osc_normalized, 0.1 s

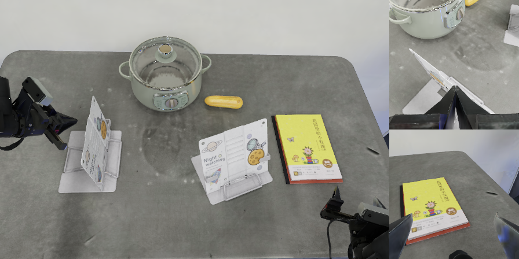R 227 -417 185, 91 -26 -33, -28 -96 -1, 88. L 378 265 244, 50 -52 -69, -73 -68 -2, 0. Camera -8 5 847, 53 -5 -85, 0 -100 5

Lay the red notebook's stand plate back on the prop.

[0.000, 0.000, 0.000, 0.000, 0.000, 0.000, -0.99, 0.001, -0.089, -0.015, 0.000, 0.000, 0.000, 1.00]
